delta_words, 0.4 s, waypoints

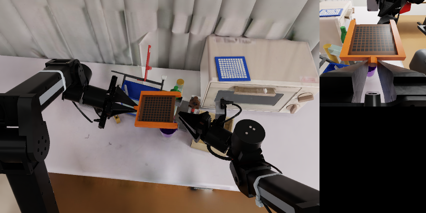R 66 588 292, -78 15 61, -17 -99 3, 22. L -74 612 335, 93 34 -12, -13 -1 -99, 15. Camera 822, 0 87 48, 100 0 0

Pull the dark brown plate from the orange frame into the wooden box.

R left 20 down 5 away 15 tipaway 0 L right 0 tipaway 0 close 15
